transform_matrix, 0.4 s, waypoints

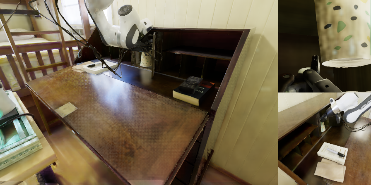R 789 -78 122, 76 25 -60, -31 95 0, 64. Camera 65 -675 283, 65 60 -47, 67 -74 -1
matrix: -0.574 -0.309 0.759 0.789 -0.187 0.951 0.245 -0.078 -0.797 -0.001 -0.603 0.122; gripper: 0.064

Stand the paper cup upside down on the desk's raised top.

matrix: -0.575 -0.303 0.760 0.788 -0.184 0.953 0.241 -0.079 -0.797 -0.001 -0.604 0.107; gripper: 0.065
